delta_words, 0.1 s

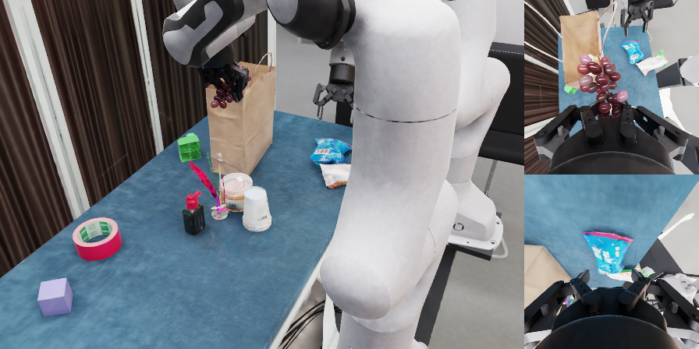R 205 660 1240, -17 82 -55, 96 0 -29, 85. L -83 469 1021, 19 93 31, 83 2 -55, 32. Camera 764, -1 57 82, 100 2 0

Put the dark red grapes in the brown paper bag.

R right 0 open 1 L right 7 up 17 away 50 tipaway 1 cw 1 tipright 3 close 32
